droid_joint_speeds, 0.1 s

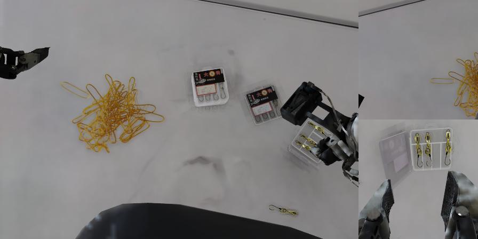R joints -39 -35 32 -103 -28 -18 76, 397 -228 109, 11 20 -97, 86 -50 0, 52. L joints 88 -75 -112 -119 56 -26 -64, 458 340 233, 80 -24 -55, -28 -96 0, 120. Camera 175 6 1032, 23 4 -97, 17 -98 0

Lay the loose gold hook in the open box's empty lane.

[0.14, -0.30, -0.08, 0.07, -0.09, 0.77, 0.57, 0.59, 0.00, 0.00, 0.00, 0.00, 0.00, 0.00, 0.00, 0.00]
